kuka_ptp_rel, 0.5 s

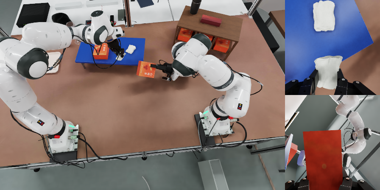R joints -117 -53 144 -138 140 42 70, 360 -116 188, -1 91 41, -64 -32 69, 50. L joints -39 16 -2 -113 -13 134 6, 462 93 206, -3 -22 -98, -62 -77 19, 37. Camera -320 -10 1136, 43 -3 -90, -10 -99 -2

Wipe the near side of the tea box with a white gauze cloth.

R: PTP_REL {A1 3.98, A2 -1.05, A3 -7.25, A4 4.22, A5 -6.59, A6 -3.96, A7 -7.90}
R: GRIP(10.2)
L: PTP_REL {A1 -2.05, A2 6.11, A3 2.44, A4 5.14, A5 3.01, A6 -1.75, A7 -2.26}
L: GRIP(0.0)
